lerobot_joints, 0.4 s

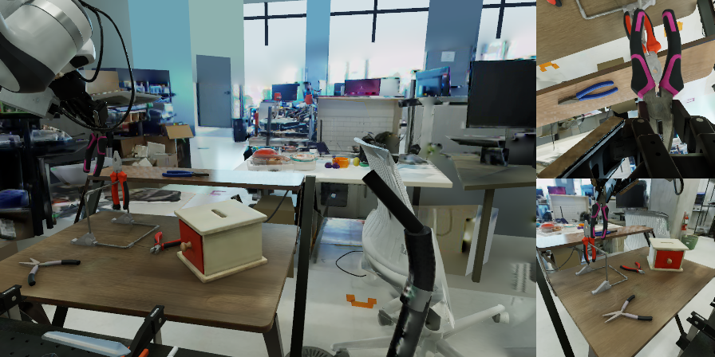R joints 21 12 -8 -124 -70 174 93, 654 205 286, 67 5 -74, 15 97 19, 27. Camera -56 -398 373, 94 25 -25, 26 -97 0
{"j1.pos": 20.7, "j2.pos": 11.8, "j3.pos": -8.3, "j4.pos": -123.5, "j5.pos": -69.6, "j6.pos": 174.4, "j7.pos": 93.5, "grip.pos": 31}

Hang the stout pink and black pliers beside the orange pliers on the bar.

{"j1.pos": 27.3, "j2.pos": 17.7, "j3.pos": -12.6, "j4.pos": -113.8, "j5.pos": -105.6, "j6.pos": 171.2, "j7.pos": 121.8, "grip.pos": 0}
